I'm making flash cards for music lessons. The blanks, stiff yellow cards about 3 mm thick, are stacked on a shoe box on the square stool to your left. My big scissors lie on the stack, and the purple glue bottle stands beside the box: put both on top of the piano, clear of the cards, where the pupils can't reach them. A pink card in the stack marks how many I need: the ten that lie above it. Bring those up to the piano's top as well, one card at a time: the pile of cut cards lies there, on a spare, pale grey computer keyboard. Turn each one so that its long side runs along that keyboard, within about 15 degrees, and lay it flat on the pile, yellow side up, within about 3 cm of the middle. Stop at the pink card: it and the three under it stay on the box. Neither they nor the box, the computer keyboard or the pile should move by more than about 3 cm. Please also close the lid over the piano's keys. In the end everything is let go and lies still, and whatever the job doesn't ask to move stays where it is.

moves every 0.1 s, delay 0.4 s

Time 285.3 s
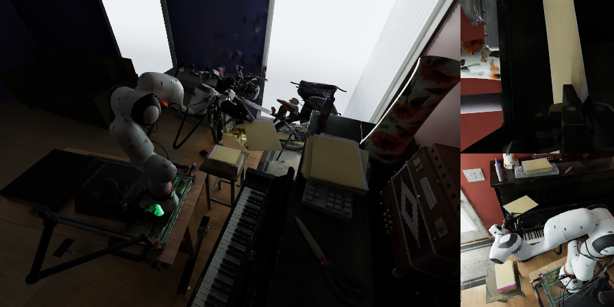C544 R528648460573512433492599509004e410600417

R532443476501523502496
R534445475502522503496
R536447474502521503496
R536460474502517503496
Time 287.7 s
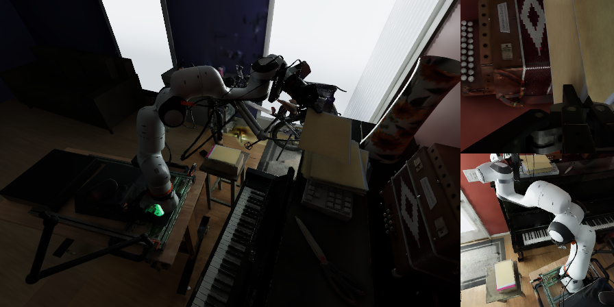C544 R579600403538517409493599515004e441609430

R515516502
R510522508501499500496
R508525509500499499496
R505525508
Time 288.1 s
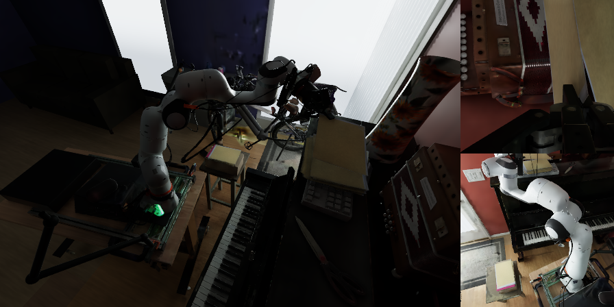C544 R587600394539519410492598517004e445611429

R503523507
R503515505503498505514
R503507505505496512514
R504505504507494518526
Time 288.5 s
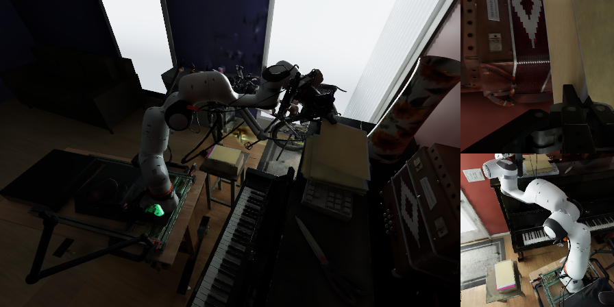C544 R590605393539519410490598517004e447612429

R507504503508493522517
R509504503509492523518
R512506504509492523513
R512507508508493521508
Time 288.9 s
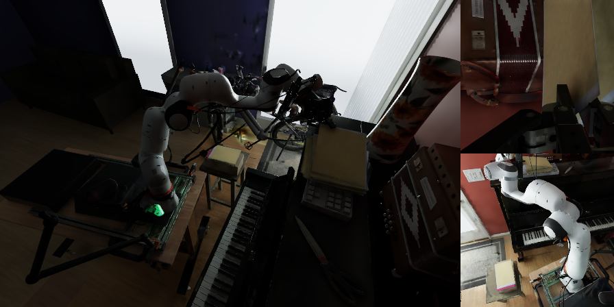C544 R590610393539523411483597518015e448612429

R510507510507494519500
R503507518505496513500
R497506525503498507500
R490503532502500504510
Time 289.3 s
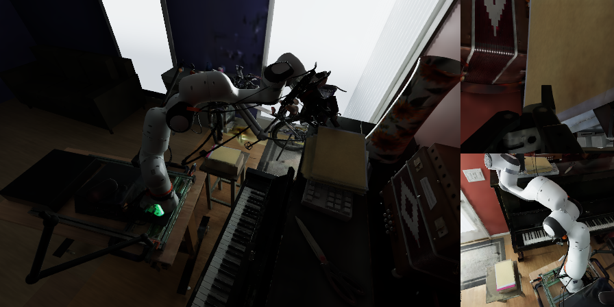C544 R590610391539539416460589523036e450613428

R484501537502501502510
R473497538502499500524
R463494537502498497515
R454493533502497495514
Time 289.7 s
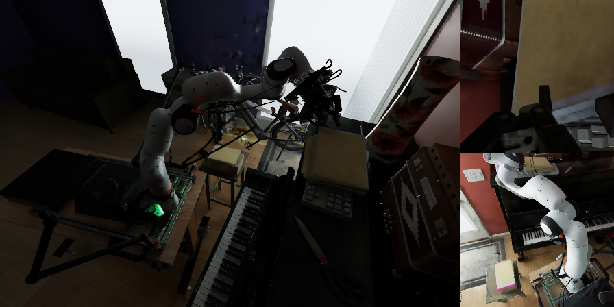C544 R591610394538546420449583523040e453616428

R459497523502499497505
R460504527502498496509
R463509532501497495509
R464512539500496493509
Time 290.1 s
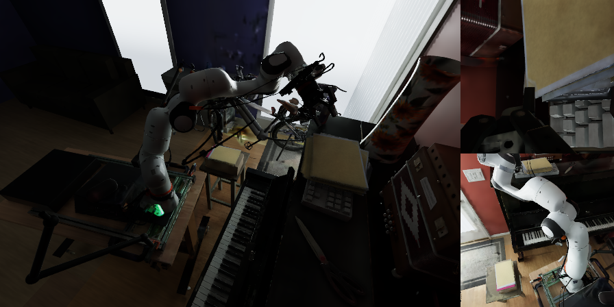C544 R587608403540546421449583522063e449614430

R467514545499494492518
R470516547498493491514
R473517547498493491512
R480515533499494493500
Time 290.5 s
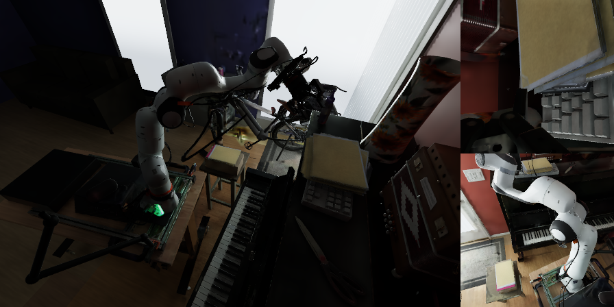C544 R578606411544545423451585521073e438607428

R481514532499494493500
R482513534499494492500
R481513538499494492500
R483512533499495493500
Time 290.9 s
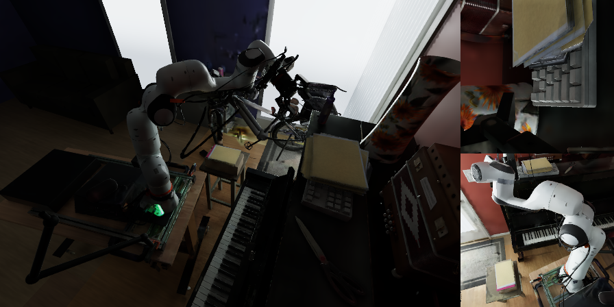C544 R571608424552540424456588516088e429604426

R485511529499495494500
R486509524500496494500
R487508521500496494500
R488507519500496494500
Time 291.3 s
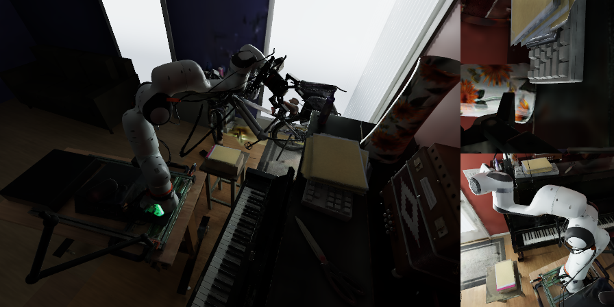C544 R567611434558535427460591512088e424602425

R490507517500497495500
R491507514501497496500
R492506513501498496500
R493506512501498496500
